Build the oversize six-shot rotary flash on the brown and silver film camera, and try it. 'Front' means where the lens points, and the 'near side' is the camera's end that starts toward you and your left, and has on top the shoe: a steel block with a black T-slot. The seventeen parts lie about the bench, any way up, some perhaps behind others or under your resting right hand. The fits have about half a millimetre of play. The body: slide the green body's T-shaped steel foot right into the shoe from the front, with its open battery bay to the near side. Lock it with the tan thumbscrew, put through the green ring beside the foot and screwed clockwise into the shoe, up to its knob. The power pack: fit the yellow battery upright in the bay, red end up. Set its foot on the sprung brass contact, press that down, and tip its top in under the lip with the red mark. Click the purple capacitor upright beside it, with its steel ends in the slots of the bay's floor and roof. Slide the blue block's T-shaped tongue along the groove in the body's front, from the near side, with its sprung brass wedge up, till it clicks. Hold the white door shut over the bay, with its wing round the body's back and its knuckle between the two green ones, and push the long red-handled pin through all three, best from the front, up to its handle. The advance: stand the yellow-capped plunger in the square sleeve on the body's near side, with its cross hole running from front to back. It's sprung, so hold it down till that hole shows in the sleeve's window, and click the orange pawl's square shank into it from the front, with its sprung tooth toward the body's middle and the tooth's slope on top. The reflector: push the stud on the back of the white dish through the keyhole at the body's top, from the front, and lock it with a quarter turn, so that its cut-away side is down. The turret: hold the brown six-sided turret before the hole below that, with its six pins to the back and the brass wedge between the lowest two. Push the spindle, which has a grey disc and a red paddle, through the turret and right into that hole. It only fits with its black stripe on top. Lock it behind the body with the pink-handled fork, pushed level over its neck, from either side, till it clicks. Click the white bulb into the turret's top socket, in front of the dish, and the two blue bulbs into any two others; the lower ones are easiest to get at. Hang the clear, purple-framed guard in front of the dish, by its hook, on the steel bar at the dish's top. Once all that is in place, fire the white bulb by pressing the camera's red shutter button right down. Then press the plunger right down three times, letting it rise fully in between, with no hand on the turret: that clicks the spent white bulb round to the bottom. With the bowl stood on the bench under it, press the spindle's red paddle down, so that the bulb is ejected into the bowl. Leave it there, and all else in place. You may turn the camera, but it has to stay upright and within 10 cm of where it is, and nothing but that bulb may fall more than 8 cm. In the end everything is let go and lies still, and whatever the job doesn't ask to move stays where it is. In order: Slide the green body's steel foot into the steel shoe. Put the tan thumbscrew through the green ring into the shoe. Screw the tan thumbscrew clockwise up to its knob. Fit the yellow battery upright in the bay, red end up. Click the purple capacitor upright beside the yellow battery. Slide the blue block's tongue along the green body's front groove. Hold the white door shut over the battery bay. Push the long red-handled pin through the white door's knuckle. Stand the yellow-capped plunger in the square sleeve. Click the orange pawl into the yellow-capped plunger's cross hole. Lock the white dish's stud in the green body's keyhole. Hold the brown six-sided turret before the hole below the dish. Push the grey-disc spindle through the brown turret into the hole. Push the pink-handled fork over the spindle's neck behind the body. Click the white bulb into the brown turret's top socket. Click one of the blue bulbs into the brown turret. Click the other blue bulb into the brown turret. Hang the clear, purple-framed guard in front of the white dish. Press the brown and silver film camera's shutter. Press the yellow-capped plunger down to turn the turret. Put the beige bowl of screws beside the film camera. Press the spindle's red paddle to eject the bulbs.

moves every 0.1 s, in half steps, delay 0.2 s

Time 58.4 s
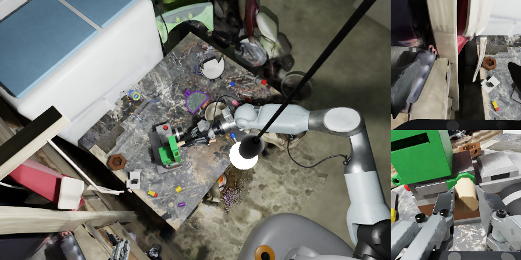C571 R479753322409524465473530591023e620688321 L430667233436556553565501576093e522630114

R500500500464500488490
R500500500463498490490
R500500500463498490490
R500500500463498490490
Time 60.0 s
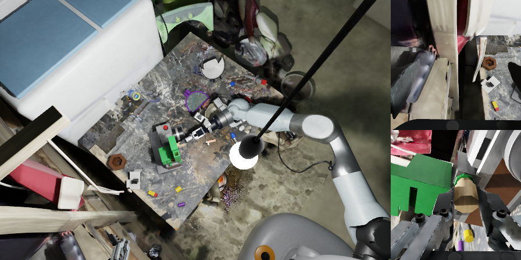C571 R478753322414508449491595529023e608700319 L430667233436556553565501576093e522630114

hold
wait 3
R500498497500500500515
R500498497500500500515
R499498499500500500512
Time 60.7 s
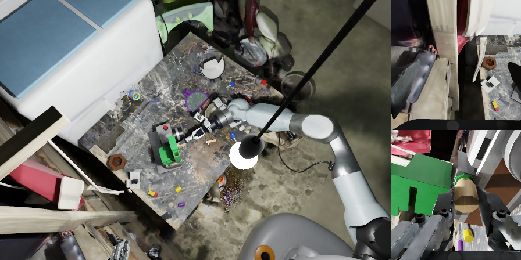C571 R478753322414508449491595530024e608699319 L430667233436556553565501576093e522630114

R499498507500502500505
R499498507
R499498507
R499498507
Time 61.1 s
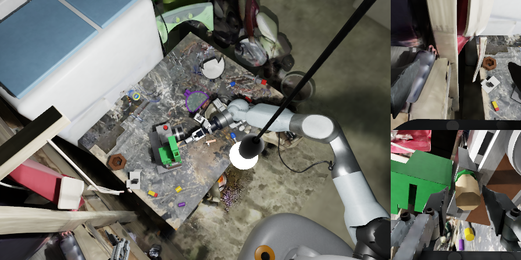C571 R478753321415508449491595529036e608699319 L430667233436556553565501576093e522630114

R500498508
R500498508
R500498508
R500498508
R500498508
R499498507
R499498504
R499498504
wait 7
R517498511 L504512507492512506460
R533496520 L510524515482524510460
